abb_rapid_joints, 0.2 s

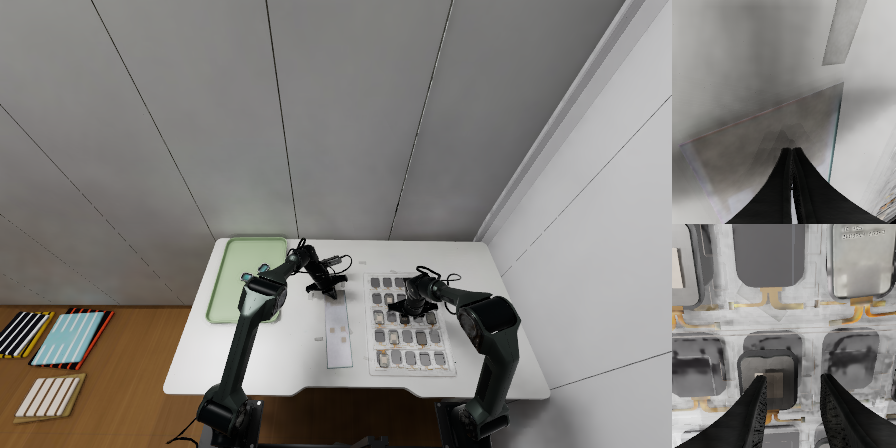R joints 18 116 -59 -7 42 24, 312 -217 30, 0 -5 -100, 1 -100 5, 30. L joints -18 144 -105 -35 65 -1, 390 47 17, -25 -47 -85, 6 -88 47, 0. Camera -78 52 977, 65 0 -76, 1 -100 1
T_ROB_R: MoveAbsJ [18.2,115.6,-59.3,-7.0,41.6,24.0], vmax, fine, tool0;
T_ROB_R: g_MoveTo 29.8;
T_ROB_L: MoveAbsJ [-18.3,144.0,-105.2,-34.7,65.5,-0.9], vmax, fine, tool0;
T_ROB_L: g_MoveTo 0.0;

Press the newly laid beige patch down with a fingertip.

T_ROB_R: MoveAbsJ [17.9,116.3,-58.6,-7.7,41.1,25.3], vmax, fine, tool0;
T_ROB_R: g_MoveTo 30.0;
T_ROB_L: MoveAbsJ [-18.1,145.2,-104.8,-34.0,65.0,-0.9], vmax, fine, tool0;
